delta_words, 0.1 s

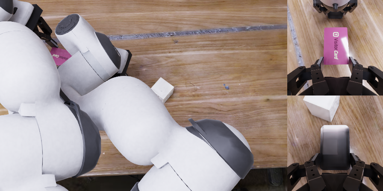R -70 978 410, 34 93 -11, -28 -1 -96, 61. L -278 864 471, 44 89 -14, -29 0 -96, 50. Camera 1006, 0 93 36, 100 0 0

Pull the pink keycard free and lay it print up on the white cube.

R left 2 down 8 away 1 tipaway 0 close 11 L right 0 close 10
